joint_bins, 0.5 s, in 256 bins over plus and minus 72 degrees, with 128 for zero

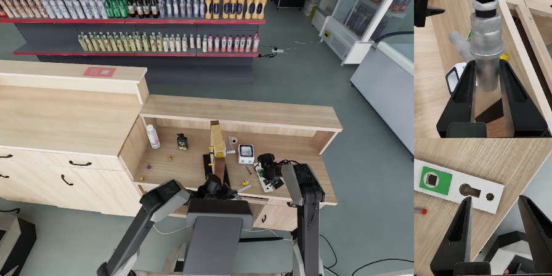R joints 10 124 -74 15 -30 67, 419 -337 129, 33 -43 -84, -87 -49 -9, 41. L joints -49 135 -70 -36 -16 86, 317 -117 170, 27 -83 -49, -49 33 -81, 20. Camera -59 5 1013, 65 1 -76, 1 -100 0

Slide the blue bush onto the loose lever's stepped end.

116 141 131 103 119 115 112 133 125 127 130 112 110 0
